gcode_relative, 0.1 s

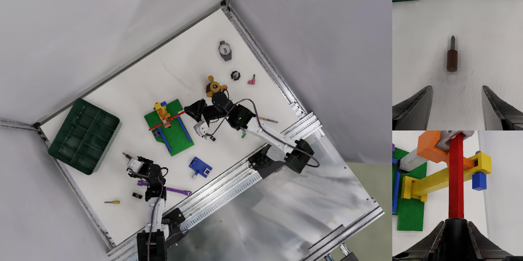R 365 -84 253, 42 83 -36, 72 -7 69, 20. L 327 243 73, 85 34 -41, 38 -92 3, 45. Camera 205 -15 1425, 6 -4 -100, -56 -83 0

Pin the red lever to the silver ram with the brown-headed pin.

T1 G91 G1 X0.0 Y0.0 Z0.0 A0.0 B0.0 C0.0 S0.0
T2 G91 G1 X1.6 Y0.9 Z-2.0 A0.0 B0.0 C0.0 S45.1
